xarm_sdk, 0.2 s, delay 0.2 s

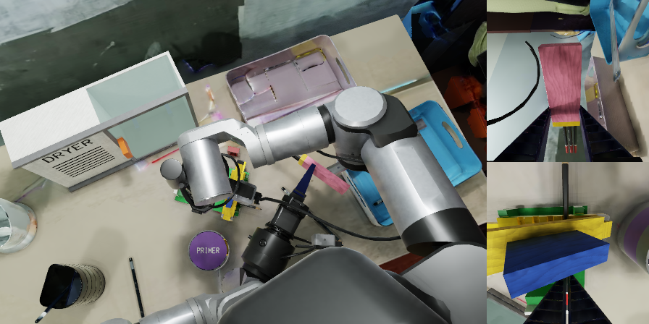R 356 -25 48, 0 0 -100, -67 74 0, 5. L 258 -233 158, 44 -90 0, 0 0 -100, 40. Camera 172 -11 982, 21 -13 -97, -53 -85 0
right.set_servo_cartesian([355.8, -25.0, 48.2, -180.0, 0.1, -137.7])
right.set_gripper_position(39)
left.set_servo_cartesian([257.9, -233.0, 158.0, -90.0, 0.1, -153.9])
left.set_gripper_position(326)

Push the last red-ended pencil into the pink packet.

right.set_servo_cartesian([380.1, -57.2, 63.9, -179.9, 0.0, -137.6])
right.set_gripper_position(0)
left.set_servo_cartesian([258.0, -233.0, 158.1, -89.9, 0.1, -153.8])
left.set_gripper_position(0)
